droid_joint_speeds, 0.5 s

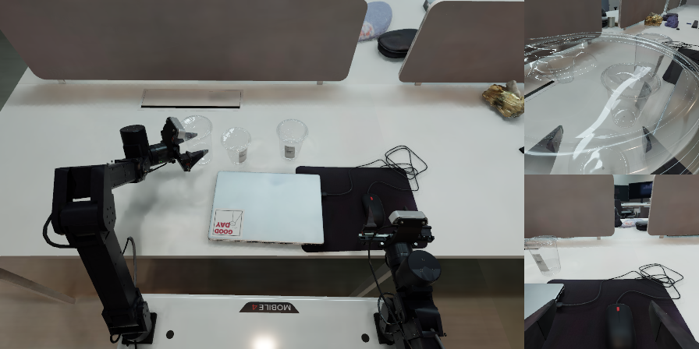R joints 0 0 1 -3 1 1, 245 -300 149, 100 -1 -7, -1 -100 -3, 88. L joints 5 114 65 21 60 24, 485 198 112, 51 -82 -25, -84 -54 4, 75. Camera -98 13 843, 54 0 -84, 0 -100 0

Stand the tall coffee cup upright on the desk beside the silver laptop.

[0.00, 0.00, 0.00, 0.00, 0.00, 0.00, 0.00, 0.05, -0.49, -0.77, 0.44, -0.23, -0.18, 0.22]
